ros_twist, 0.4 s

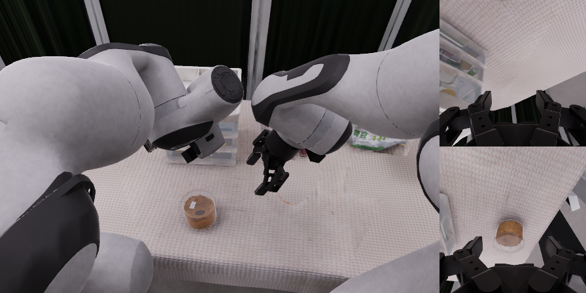R 330 -35 165, -14 43 -89, -97 -25 3, 85. L 373 193 225, 30 49 -82, -78 62 9, 61. Camera -208 3 911, 64 6 -77, 10 -100 1

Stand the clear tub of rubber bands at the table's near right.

right_twist: {linear: {x: 0.000, y: 0.030, z: -0.017}, angular: {x: 0.06, y: 0.00, z: 0.05}}
right_gripper: {position: 0.085}
left_twist: {linear: {x: 0.022, y: 0.026, z: -0.063}, angular: {x: -0.01, y: -0.11, z: -0.54}}
left_gripper: {position: 0.057}
